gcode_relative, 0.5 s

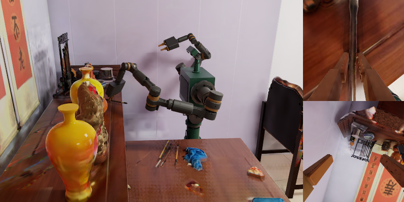R 188 -501 531, 94 1 -35, -13 95 -30, 72. L 620 56 265, 37 -26 -89, -57 -82 0, 13. Camera 523 1836 893, -10 -93 -34, -99 11 0

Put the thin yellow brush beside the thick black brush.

T2 G91 G1 X0.9 Y0.5 Z-1.6 A0.0 B0.2 C-0.6 S23.8
